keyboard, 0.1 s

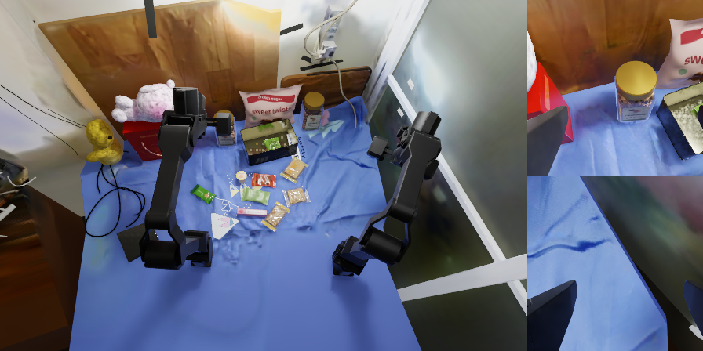R 416 757 461, 22 89 39, 87 0 -49, 69. L -180 665 555, 3 64 77, 100 2 -6, 86. Camera 963, 0 88 48, 100 0 0

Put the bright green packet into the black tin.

R> a1 r1 w1 x1 L> a1 f5 k1 q1 l1
